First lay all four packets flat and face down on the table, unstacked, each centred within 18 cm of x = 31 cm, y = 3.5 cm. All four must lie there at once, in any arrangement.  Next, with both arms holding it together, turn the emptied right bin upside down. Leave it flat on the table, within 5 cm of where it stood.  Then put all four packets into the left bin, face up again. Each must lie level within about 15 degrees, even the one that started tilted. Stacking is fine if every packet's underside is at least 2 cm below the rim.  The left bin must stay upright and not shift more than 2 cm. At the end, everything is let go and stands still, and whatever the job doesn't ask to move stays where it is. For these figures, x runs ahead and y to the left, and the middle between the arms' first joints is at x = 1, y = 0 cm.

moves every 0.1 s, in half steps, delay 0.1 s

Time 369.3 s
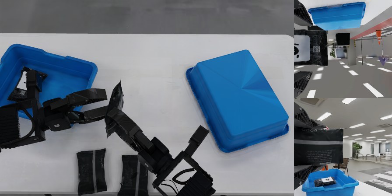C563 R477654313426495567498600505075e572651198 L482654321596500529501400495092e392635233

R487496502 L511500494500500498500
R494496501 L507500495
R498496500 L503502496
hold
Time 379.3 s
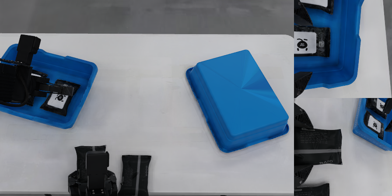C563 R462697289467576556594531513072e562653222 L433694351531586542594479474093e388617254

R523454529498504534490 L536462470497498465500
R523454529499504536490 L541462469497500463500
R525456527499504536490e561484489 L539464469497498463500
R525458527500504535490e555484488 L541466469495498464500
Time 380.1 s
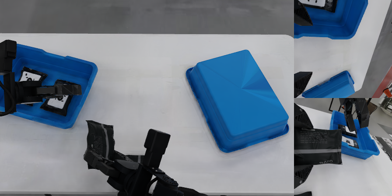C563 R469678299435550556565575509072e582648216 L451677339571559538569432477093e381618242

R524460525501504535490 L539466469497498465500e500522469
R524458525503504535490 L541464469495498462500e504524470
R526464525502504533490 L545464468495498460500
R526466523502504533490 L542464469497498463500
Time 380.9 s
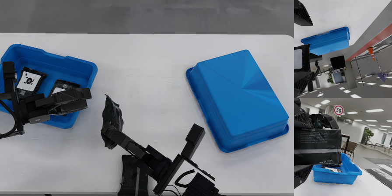C563 R476661308421508561520597512072e588645208 L469660326591516537524404483093e383626231

R516466521504506531490 L544466470497500465500
R510470522505506529490 L546470472496500469500
R497480516503504519490 L538482483497500481500
R490494508499502506490 L526494491500500492500
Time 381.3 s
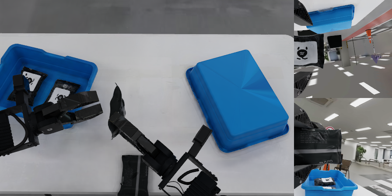C563 R478655311423492564501599514072e586647207 L477654321593498537504401485093e385630228

R487494504 L519496497
R485496503 L517500495
R485496503502500502490 L517500497499500496500
R487494504 L517500495
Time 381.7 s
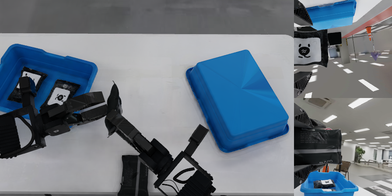C563 R476654312424491564500599514072e583648207 L480653321593496537502401485093e387632227

R487496502 L517500497
R491496502 L511500498
R496498501 L507502497
hold
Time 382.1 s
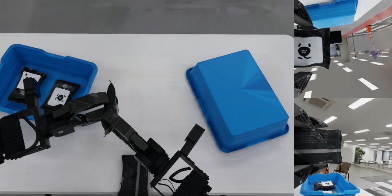C563 R474654312424490564499599514072e582648208 L482653321593496537501401485093e388633227

hold
hold
L502502498500500498460
L502500498500500500460
L500502500500500500460
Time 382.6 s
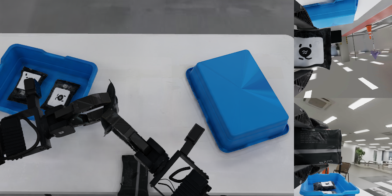C563 R474654313424490564499599514072e582648208 L483653320593495537501401485073e388633227

L500500500500500500460
L500500500500500500460
L500500500500500500460
hold
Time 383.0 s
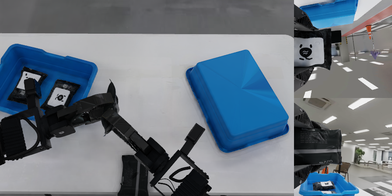C563 R474654313424490564500599514072e582648208 L483653320593495537501401485073e388633227

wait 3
R498500498500500502519
R498500500500500502519
R500500500500500502516
R502504500500500500507 L497498504
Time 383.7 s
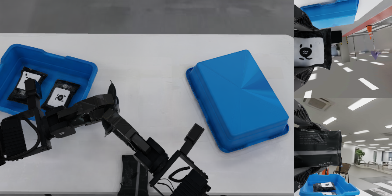C563 R474654312423490564498599514088e582649208 L483653320593495537501401486070e388633227

R506502503 L498498502500500500460
R504502503 L498498502500500500460
R504500503 L500498502500500500460
hold
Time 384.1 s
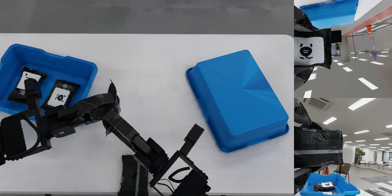C563 R474654312424490564498599514089e583648208 L483653320593495537501401485070e387633227

R523506494499502494500 L470506507501500506490
R545512488500502490500 L440510513500500510490
R536508491500502492500 L448506517502498509490
R517518485499502482500 L457512522503500519490
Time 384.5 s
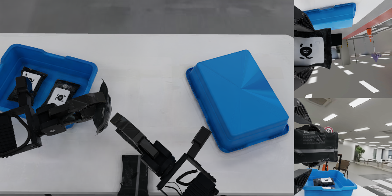C563 R480656311424494565504599514089e586646206 L475654322593499538505401485070e385630229

R509528475499504471500 L452524527503502529490
R506520479500502480500 L458516527504500523490
R503520476498500479500 L461518523502500523490
R505530472498502469500 L452528526502502531490
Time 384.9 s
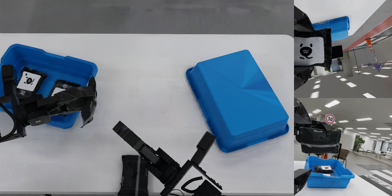C563 R482662307426508566522597513089e590644203 L467659327592515537522404484070e382625232

R503520476500502480500 L459516525504500523490
R501520476499502482500 L461514525504500521490
R507532473497502471500 L450530525502502531490
R502520478498500479500 L459516525502500523490
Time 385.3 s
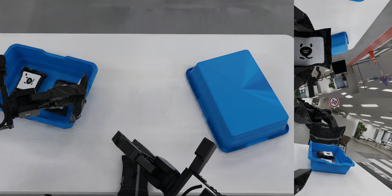C563 R483668302430523568541591511089e591643201 L457664332587533537541411481070e380621236

R502518478498502479500 L463512525502500521490
R505528474497502471500 L452530527502502531490
R498518477498500479500 L461516525504500523490
R500518478498500479500e492504490 L461512525504500521490
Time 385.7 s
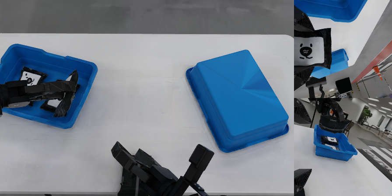C563 R484673298436536568555583509089e592642200 L449667338581545538555419479070e380617240

R505526474497502471500e488506488 L448528527502500531490
R501516482497502481500 L461516525502500523490
R500516480497502481500 L463514523502502521490
R505528474495502471500 L450526527503502529490
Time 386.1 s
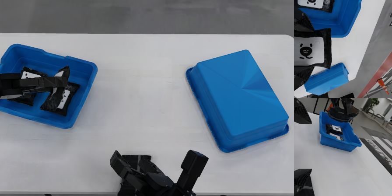C563 R487679294445548569570571506089e590643198 L439672342571559538569431478070e380614244

R496516479496500481500 L465514524502500521490
R497512483497500481500 L467514524502500523490
R504524478497502471500 L454526528502502531490
R497514483497500481500 L467514522502502521490
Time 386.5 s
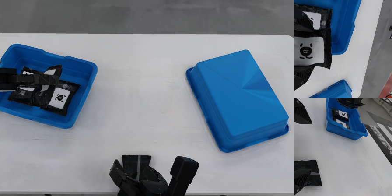C563 R488685290457560567583556502089e588645199 L429676348558572539581447476070e381612249

R495514483497500481500 L467514522502502521490
R504524480495502471500 L452526527503502529490
R496516481496500481500 L467516522502500521490
R499514485496502481500 L469516523502500521490
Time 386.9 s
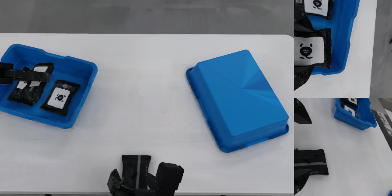C563 R488689286467568566590543501089e583647200 L421679353546579540589461475069e383610253

R506526481495502471500 L452526529502502531490
R497516485497500481500 L467518522502502523490
R499516485496500481500 L472514519503502519490
R505520485494502477500 L461522521502502523490
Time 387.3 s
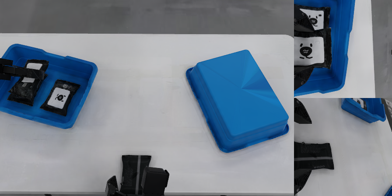C563 R491694282482575563597526498089e577650201 L412683358532585541594478474069e385609257

R497516485496502481500e457514492 L465520522502500523490
R498508491498500489500e468508486 L485510513502500513490
R500508492498502491500 L486508511502502511490
R505510495498502487500 L481510513502502513490
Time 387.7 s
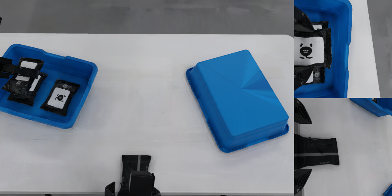C563 R491696280490578562599515496089e572652200 L406686361521588543596490474069e387608259

R500510492498500489500 L486510511500502510490
R499506494498500491500 L490508510500500508490
R499506496500500492500e474504485 L490508508500500508490
R496504497499500494500e473504483 L491508506501500506490
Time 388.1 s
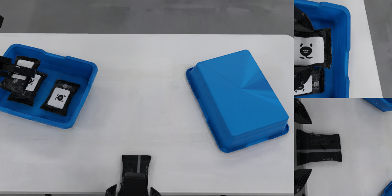C563 R491698278496579561600507497089e568652200 L403688363515589543596496473069e389608261

R499508494497502495500 L491506506501500506490
R503506496497502493500 L488506508500502508490
R503504496499502494500 L495506507501502506490
L499504504
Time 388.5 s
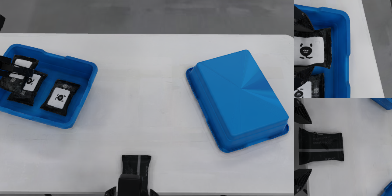C563 R492699277500580560600503495089e565653198 L401689364512589543596501473069e389608262

hold
hold
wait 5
R499518514496500499500 L502520498498500500490
R501532525494498499500 L503536496496500501490
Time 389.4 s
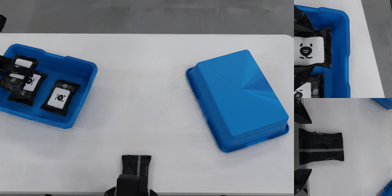C563 R491701277500581559600503495089e564653199 L400690365511589543596501473069e390609262

R505532529496498499500 L503542493
R504526523496500499500 L501536494496498501490
R501516515 L499524494
R499512514 L503520496
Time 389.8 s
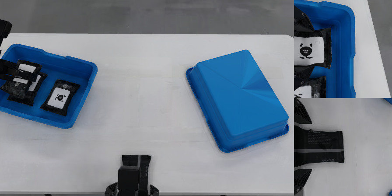C563 R491706282501583556600502496089e563654202 L401696364510591541596501473069e393610264

R500514512 L500518500
R502514513 L499522496
R502512511 L501518496
R502510511 L501518496
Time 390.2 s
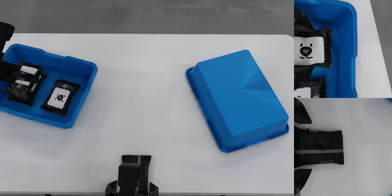C563 R491709283500583556600502496089e562654203 L401699364510591541596502474069e394611264

R502510513 L501518496
R502508511 L501516496
R503504507 L501510496
R501500504 L501506496
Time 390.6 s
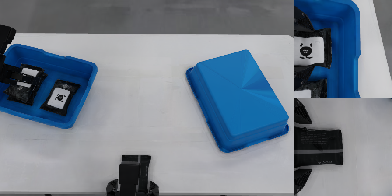C563 R491711285500583556600502496089e562654204 L401702364510591541596502474069e395612264

R501500504 L501504496
L500504498
hold
hold
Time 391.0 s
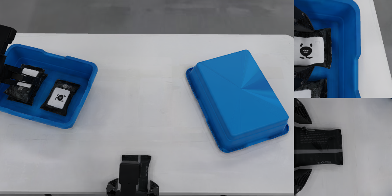C563 R491711285500583556600502496089e562654204 L401702364510591541596501474069e395612264

hold
hold
R500500500500500500460 L500500498500500500524
R500500500500500500460 L500500498500500500524
R500500500500500500460 L500500500500500500521
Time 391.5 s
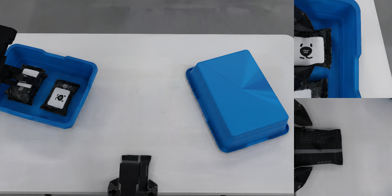C563 R491711285500583556600503496072e562654204 L402702364510591541596501473083e395612264

R500500498500500500460 L496500499500500500509
R500500498500500500460 L496498499
R500500498500500500460
hold
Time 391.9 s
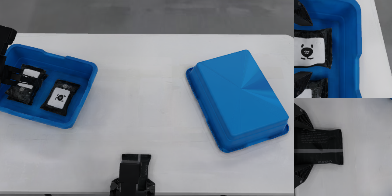C563 R491711285500582557600502496071e563654203 L401702364510591541596501474092e394612264

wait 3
R499474496502500513490 L501468494499500494500
R498448491503500525490 L501436486498500487500
R498442502504500533490 L507422485499498482500
R495450513505500538490 L522430480498498477500
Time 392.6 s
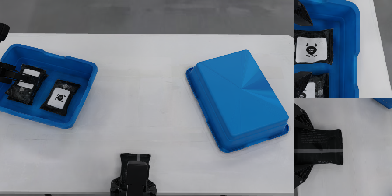C563 R490703284487581558598518497071e568652201 L402693361518590539596493474092e390609261

R497456524505502536490 L539448475497500473500
R497460524505502536490 L548460471497500473500
R499474518504500523490 L533480478497500483500
R503478515502500521490 L534482480497498481500
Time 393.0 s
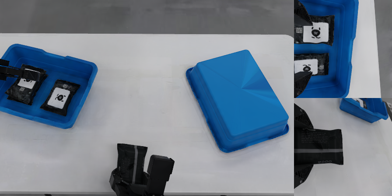C563 R489695288469573560591541498071e576650198 L410684356533587538594476474092e385608257

R492466519505500529490 L552478471497498473500
R501474518504502523490 L537484477497498481500
R499476518504502523490 L537484475497500481500
R496466522505502529490 L552476471497500473500
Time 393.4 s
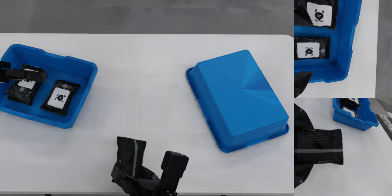C563 R487689292455564562582558499071e580648196 L420679351547581536588460475092e383609254

R501474518504502523490 L539484477496498479500
R499474518504500523490 L539484477497498481500
R494468519502500531490 L552478471497500475500
R503478519502502523490 L539484475498500479500
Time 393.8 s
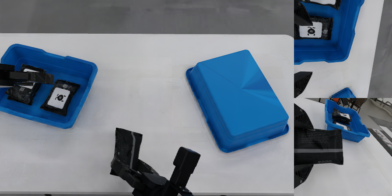C563 R485682295443552563568574501071e583646194 L431674345560572535580444477092e382611250

R501480518504502523490 L539484475496498479500
R494470521505500529490 L550478471497498475500
R501480518502502521490 L541486477497498481500
R502478521504502523490 L539486477496498481500
